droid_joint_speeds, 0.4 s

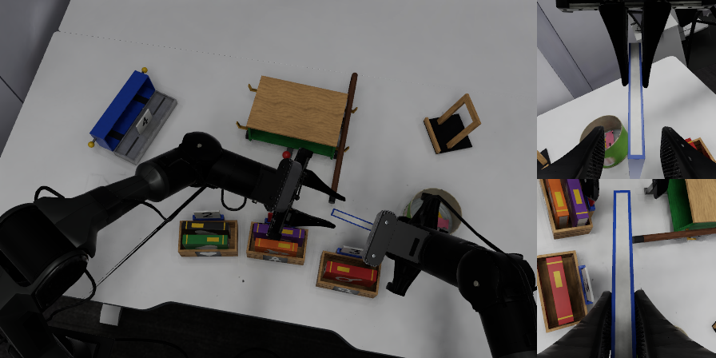R joints 14 68 -53 23 50 -80, 268 -171 232, 40 42 -81, 92 -20 35, 12. L joints -32 109 -73 93 -58 -40, 289 -87 231, -8 -95 -30, -91 19 -37, 37. Camera 30 -37 944, 38 7 -92, 19 -98 0

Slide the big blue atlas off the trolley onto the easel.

[0.00, 0.00, 0.00, 0.00, 0.00, 0.00, 1.00, 0.01, -0.26, 0.24, -0.24, 0.37, 0.24, 0.62]
